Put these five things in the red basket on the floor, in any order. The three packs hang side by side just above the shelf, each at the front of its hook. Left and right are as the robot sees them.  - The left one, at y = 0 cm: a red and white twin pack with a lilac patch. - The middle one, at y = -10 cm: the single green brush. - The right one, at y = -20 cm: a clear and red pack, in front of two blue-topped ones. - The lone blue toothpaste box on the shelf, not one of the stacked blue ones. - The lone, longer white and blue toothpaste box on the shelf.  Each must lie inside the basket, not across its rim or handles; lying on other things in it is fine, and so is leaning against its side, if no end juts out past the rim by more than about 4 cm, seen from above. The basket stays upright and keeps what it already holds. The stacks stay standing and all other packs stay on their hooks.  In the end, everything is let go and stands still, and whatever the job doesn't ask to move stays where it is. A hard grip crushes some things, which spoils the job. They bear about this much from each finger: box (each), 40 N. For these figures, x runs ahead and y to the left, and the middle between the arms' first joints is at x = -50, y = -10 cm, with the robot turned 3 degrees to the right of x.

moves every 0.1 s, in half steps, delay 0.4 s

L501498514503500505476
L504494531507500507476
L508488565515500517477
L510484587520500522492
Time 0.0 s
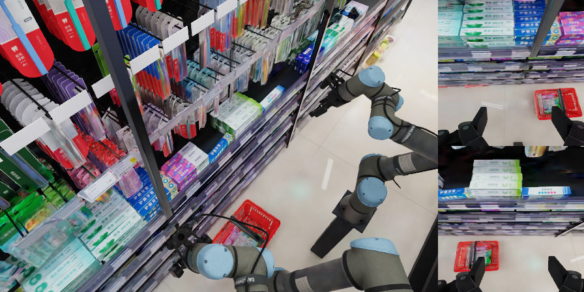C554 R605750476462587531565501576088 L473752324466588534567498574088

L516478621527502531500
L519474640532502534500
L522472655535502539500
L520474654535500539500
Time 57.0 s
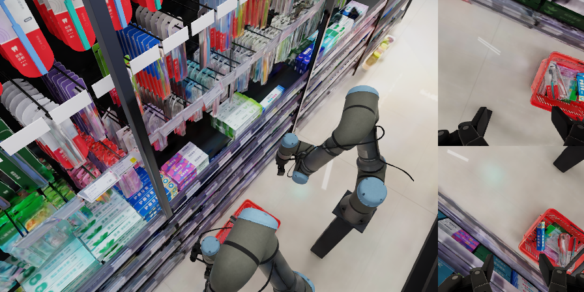C554 R588876480500600505501505400067 L493888346500600500531500595088

R556386602504466501500
R546384602502466500500
R538382603502462500500
R525378604502460502500
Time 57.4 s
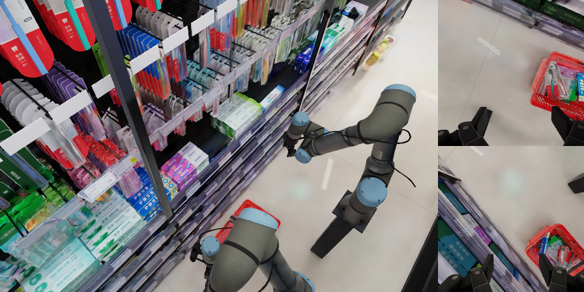C554 R599856498498600507521507402067 L493888346500600500531500595088

R519378605502458502500
R507376605500456500500
R499376604500456500500
R491390606500454500500
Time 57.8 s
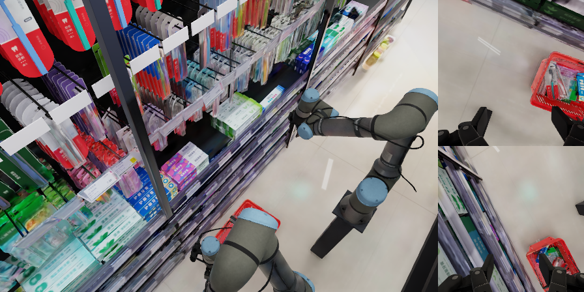C554 R606838514497600508540508409067 L493888346500600500531500595088

R489404612500454500500
R484446609498460498500
R483474605498466498500
R483502578498478498500
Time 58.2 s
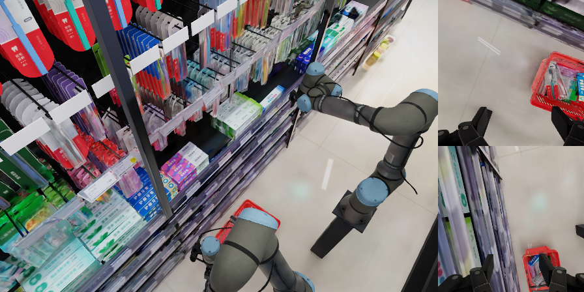C554 R608813536494600507566509425067 L493888346500600500531500595088

R489504557498484500500
R495506526498494500500
R498502510
hold
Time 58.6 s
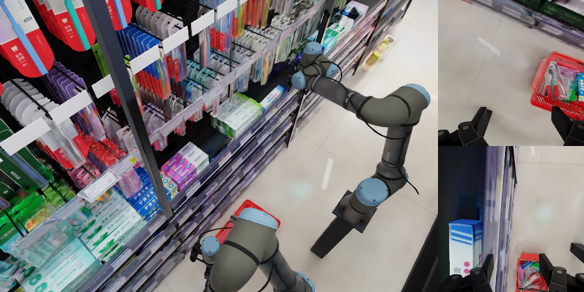C554 R605803555494600505582508444067 L493888346500600500531500595088

hold
hold
R508502514500492498500
R515506529499486496500
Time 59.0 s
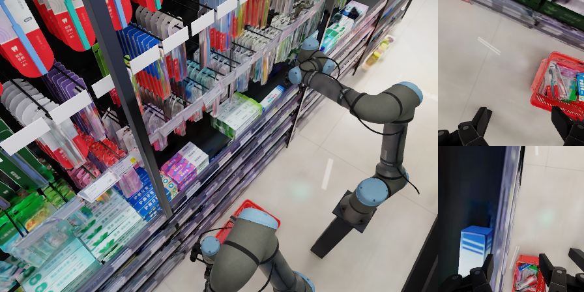C554 R604804561494600504585507448067 L493888346500600500531500595088

R529512554497476493500
R534518567495474493500
R529532554497478493500
R517546530497488495500
R507552505
R504552499498500498500
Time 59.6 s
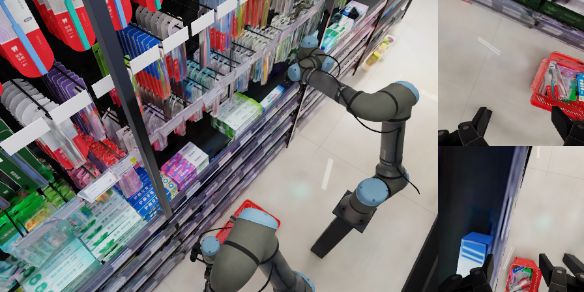C554 R607805567496600502590504456067 L493888346500600500531500595088

R496534487
R488518479
R478504474500504500500
R476498475500506500500
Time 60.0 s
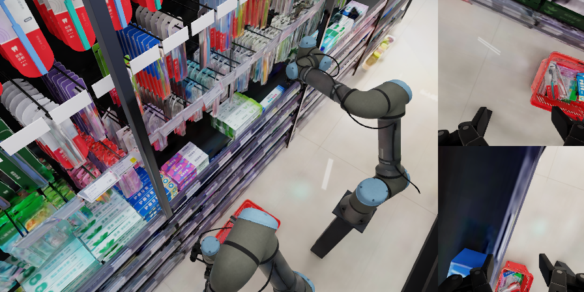C554 R609812572499600500593501463067 L493888346500600500531500595088

R470500476501514504500
R465500479503518507500
R461502481504522509500
R461500481504522509500
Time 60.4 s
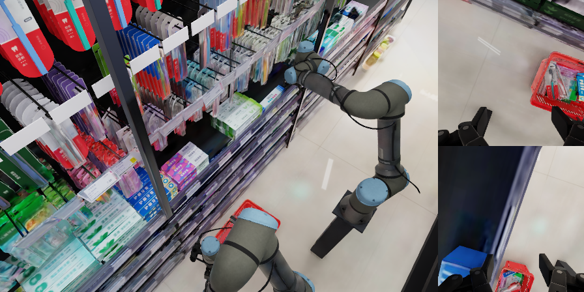C554 R607816568499600500592501462067 L493888346500600500531500595088

R464500483505520507500
R468500484505518507500
R484486489505512505500
R498474489503508507500
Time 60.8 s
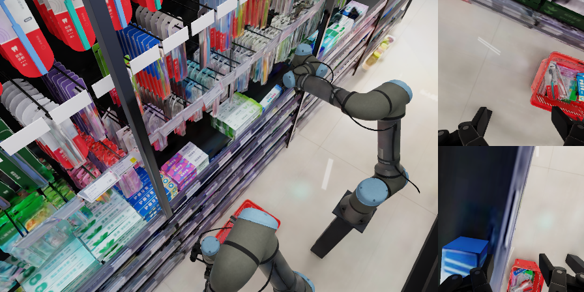C554 R601817565496600502587505452067 L493888346500600500531500595088

R501446494506506511500
R497430495509508516500
R479432502517510519500
R462448507516510521500
